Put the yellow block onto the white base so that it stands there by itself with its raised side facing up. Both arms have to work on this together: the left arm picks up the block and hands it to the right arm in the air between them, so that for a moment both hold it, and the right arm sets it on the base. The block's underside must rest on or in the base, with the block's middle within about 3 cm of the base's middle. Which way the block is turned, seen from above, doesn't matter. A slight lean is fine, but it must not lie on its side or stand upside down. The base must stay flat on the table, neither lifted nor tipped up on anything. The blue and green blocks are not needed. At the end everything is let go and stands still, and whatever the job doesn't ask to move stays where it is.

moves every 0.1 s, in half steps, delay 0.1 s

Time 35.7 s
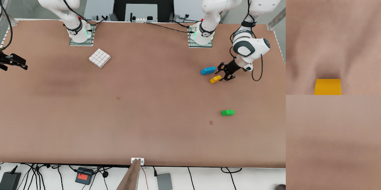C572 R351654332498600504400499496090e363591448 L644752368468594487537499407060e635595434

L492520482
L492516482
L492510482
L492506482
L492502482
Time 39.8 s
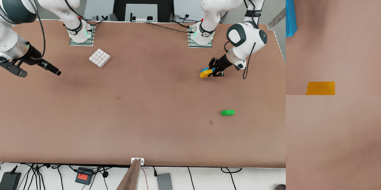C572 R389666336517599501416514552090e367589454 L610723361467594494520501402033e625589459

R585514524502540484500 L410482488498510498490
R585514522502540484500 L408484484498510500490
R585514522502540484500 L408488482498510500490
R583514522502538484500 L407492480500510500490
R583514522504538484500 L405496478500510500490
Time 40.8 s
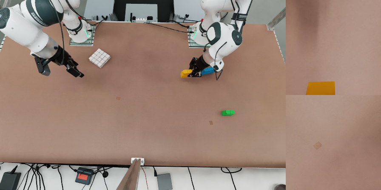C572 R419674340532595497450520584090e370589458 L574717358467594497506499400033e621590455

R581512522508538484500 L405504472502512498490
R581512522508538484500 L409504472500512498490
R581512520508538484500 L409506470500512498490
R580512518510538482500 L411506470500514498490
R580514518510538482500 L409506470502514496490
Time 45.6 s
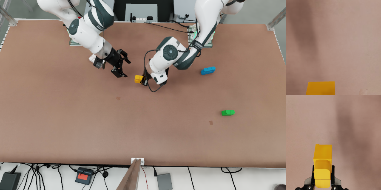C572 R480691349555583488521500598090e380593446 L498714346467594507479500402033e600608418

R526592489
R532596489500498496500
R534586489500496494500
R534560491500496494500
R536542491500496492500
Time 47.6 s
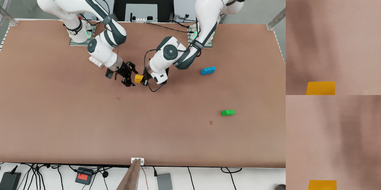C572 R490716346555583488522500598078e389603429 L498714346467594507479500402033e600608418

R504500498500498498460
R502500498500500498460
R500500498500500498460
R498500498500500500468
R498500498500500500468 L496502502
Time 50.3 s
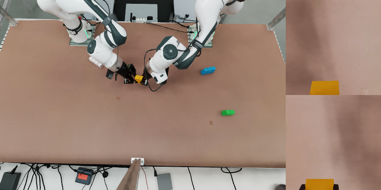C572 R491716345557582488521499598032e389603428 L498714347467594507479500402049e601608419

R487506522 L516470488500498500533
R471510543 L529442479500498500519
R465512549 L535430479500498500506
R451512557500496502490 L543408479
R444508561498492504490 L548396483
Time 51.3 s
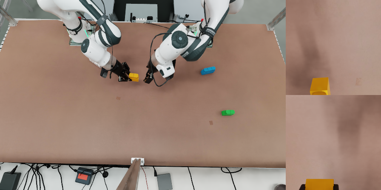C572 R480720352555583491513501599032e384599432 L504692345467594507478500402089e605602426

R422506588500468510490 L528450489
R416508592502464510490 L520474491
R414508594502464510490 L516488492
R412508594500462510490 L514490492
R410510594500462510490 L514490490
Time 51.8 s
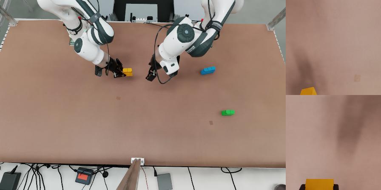C572 R468722363552585502493502600032e381596439 L507686345467594507478500402089e607600428

R408512594500462510490 L510490492
R404512592500462510490 L506490496
R404512590500460508490 L502494500
R402512589500460508490 L500496502
R402512589502460508490
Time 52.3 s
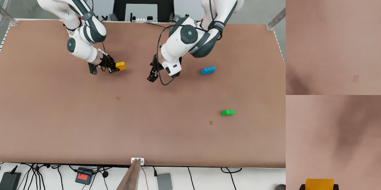C572 R455725375548587514470501595032e378593445 L509685343467594507479500402089e608600428

R402512589502460508490
R404512588502460506490
R404512588502458504490
R404512588502458504490
R404512588504460504490
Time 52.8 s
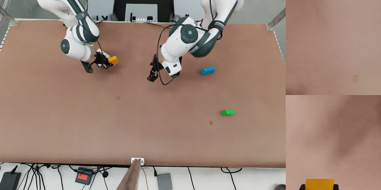C572 R442728386543587526448500585032e375591450 L509684343467594507479500402089e608599428

R404510588504460502490
R406510588504460500490
R406510588504460500490
R406510588506462498490
R428504570504472500490
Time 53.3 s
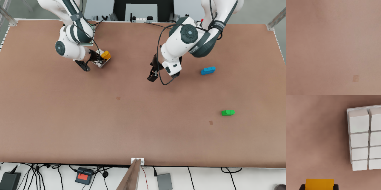C572 R428731398537585538429499570032e374590453 L509684343467594507479500402089e608599428

R432504566504474500490
R436502562504474500490
R438502564504474500490
R449500553502482500490
R453500549502488502490
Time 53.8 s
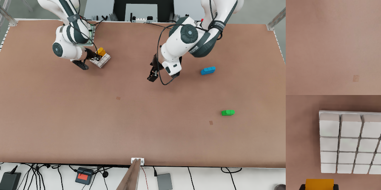C572 R419733405533583545419500558032e372590454 L509684343467594507479500402089e608599428

R455498547502492502490
R455498547500492502490
R457496543500492502490
R459496543500494504490
R461496541500494504490
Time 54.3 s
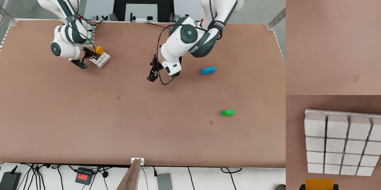C572 R415734408532582547417501556032e372590455 L508684344467594507479500402089e608599428

R463496541500494504490
R463496541500494504490
R467496537502494504490
R471494533
R475494529
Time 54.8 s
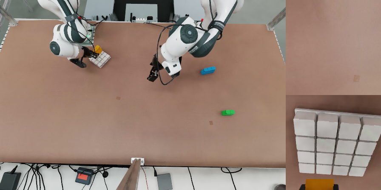C572 R412734411531582547416500554032e372589457 L509684344467594507479500402089e608599428

R477494527
R477494527
R479494527
R481494523
R486494516
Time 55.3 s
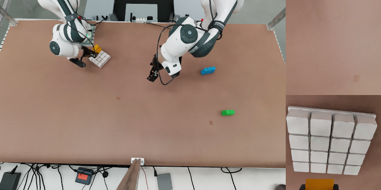C572 R410734413530582549415499553032e372589458 L509684344467594507479500402089e608599428

R492496510
R498498504
hold
R502502498
R504502498
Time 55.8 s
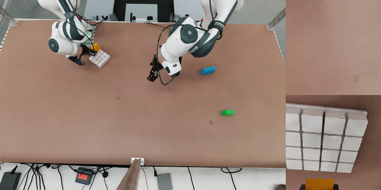C572 R409733415529583548415499553032e371589461 L509684344467594507479500402089e608599428

R504502498
R504502498
R504502498
R504502498
R504502498
R504502498
R504530494
R504556490
R504558488
R504568488
R506566488
R508560486
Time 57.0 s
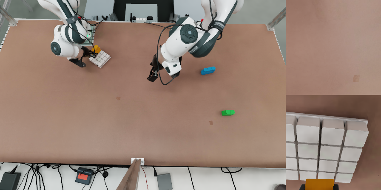C572 R408740415528583549415498552032e372590455 L508684343467594507479500402089e608599428

R510546486
R510540486
R510534486
R510532486
R510530488
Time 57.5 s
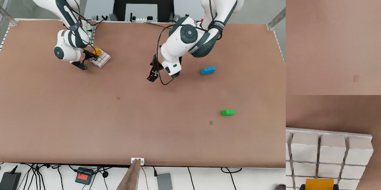C572 R408747414528582550415498552032e372592445 L508684343467594507479500402089e608599428

R510526488
R510526490
R512528490
R512526490
R512522490
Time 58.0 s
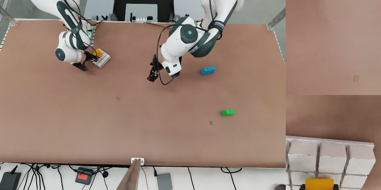C572 R407750414528582550414498552032e372593442 L509684343467594507479500402089e608599428

R512516490
R512512490
R512510490
R512508490
R512508492
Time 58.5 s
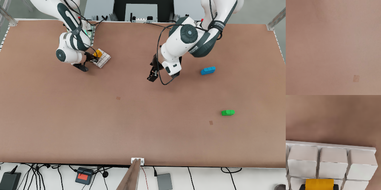C572 R407751414528582550414498552032e372594440 L509684343467594507479500402089e608599428

R512506496
R510506498
R506506498
R506506500
R506506500
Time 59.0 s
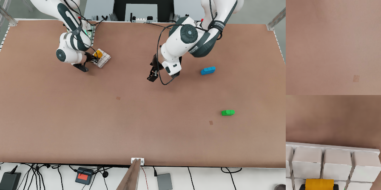C572 R408752413529583549415499552032e372594440 L509684343467594507479500402089e608599428

R504506500
R504506500
R504506500
R504506500
R504506500
R504506500
R502506500
R502506500
R502506502500502500540
R502504502500502500540
R502504502500502500540
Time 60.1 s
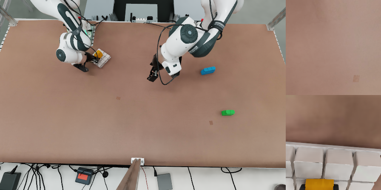C572 R409752412529583548415499553038e372594439 L509684344467594507479500402089e608599428

R500500504502500500540
R494464494502500500532
R490430484500500500519
R481382474500500500506
R469344471
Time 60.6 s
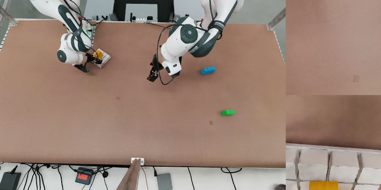C572 R410751412530582549415500553089e372594440 L509684344467594507479500402089e608599428

R463366479
R454356481498502508500
R450352485498502510500
R452384493500500512500
R456420497500502512500
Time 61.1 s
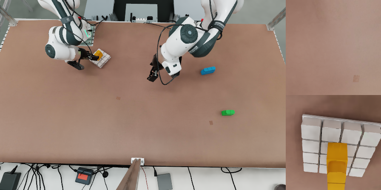C572 R410729405533581548415504553089e371589455 L509684344467594507479500402089e608599428

R460456507502502512500
R462478515504502512500
R462486517506502512500
R462486515504502512500
R468486511502502510500
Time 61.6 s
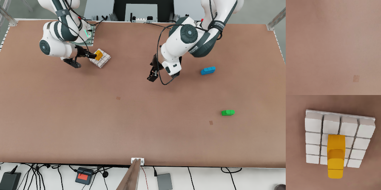C572 R408723404532582548415502553089e370589462 L509684344467594507479500402089e608599428

R480486507500500506500
R490488504
R496492504
R500498504
R500502504
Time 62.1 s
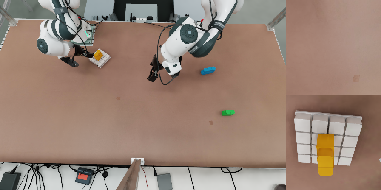C572 R404721405529582548415499553089e370588464 L509684344467594507479500402089e608599428

R500506504
R502506504
R502506502
R502504500
R504504498
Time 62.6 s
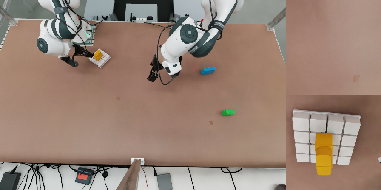C572 R404721406529582549415499553089e370588465 L509684344467594507479500402089e608599428

R504502496
R504502496
R504502496
R504502496
R502502496
R502502496
R502502498
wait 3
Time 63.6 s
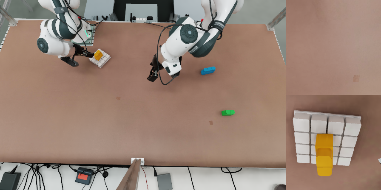C572 R404721406529583548415499553089e370588465 L509684344467594507479500402089e608599428

hold
hold
hold
hold
hold
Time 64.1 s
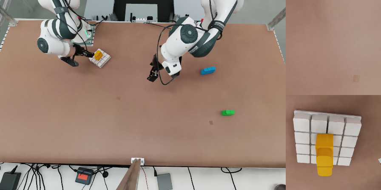C572 R404721406529583548415499553089e370588465 L509684344467594507479500402089e608599428

done
